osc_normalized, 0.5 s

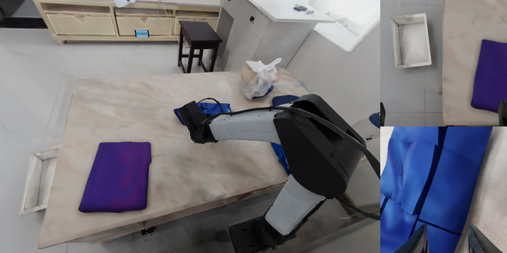R 398 -238 489, 57 -51 -65, -81 -17 -57, 35. L 276 336 756, 48 0 -88, 2 -100 1, 98. Camera 55 -1 1011, 54 -24 -80, -25 -96 12

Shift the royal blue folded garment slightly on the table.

[0.080, 0.096, 0.118, 0.345, 0.075, -0.006, 0.26, 0.000, 0.000, 0.000, 0.000, 0.000, 0.000, -1.00]
